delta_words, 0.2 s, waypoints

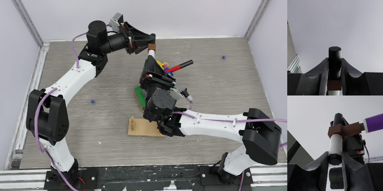R 18 606 491, 16 -7 99, -40 91 12, 21. L 19 603 589, 92 0 40, 1 -100 -2, 20. Camera 959, -1 86 51, 100 1 0

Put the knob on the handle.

R left 3 away 4 tipnear 1 tipright 3 close 13 L left 3 down 1 away 6 ccw 1 close 13
